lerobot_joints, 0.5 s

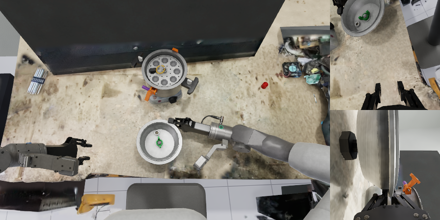R joints 71 50 -120 -92 -33 -15 -46, 390 -17 65, 26 97 0, 1 0 100, 5. L joints -120 110 121 -128 -22 1 -72, 276 247 110, 18 -60 -78, -93 17 -34, 33. Camera 146 0 849, 34 0 -94, 0 -100 0
{"right_j1.pos": 71.2, "right_j2.pos": 50.0, "right_j3.pos": -120.5, "right_j4.pos": -91.6, "right_j5.pos": -32.7, "right_j6.pos": -15.3, "right_j7.pos": -46.4, "right_grip.pos": 7, "left_j1.pos": -120.0, "left_j2.pos": 109.6, "left_j3.pos": 121.2, "left_j4.pos": -128.1, "left_j5.pos": -22.2, "left_j6.pos": 1.0, "left_j7.pos": -71.7, "left_grip.pos": 46}

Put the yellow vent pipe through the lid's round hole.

{"right_j1.pos": 71.2, "right_j2.pos": 50.0, "right_j3.pos": -120.5, "right_j4.pos": -91.6, "right_j5.pos": -32.7, "right_j6.pos": -15.3, "right_j7.pos": -46.4, "right_grip.pos": 0, "left_j1.pos": -112.7, "left_j2.pos": 115.9, "left_j3.pos": 115.9, "left_j4.pos": -126.1, "left_j5.pos": -25.0, "left_j6.pos": 0.0, "left_j7.pos": -70.5, "left_grip.pos": 44}
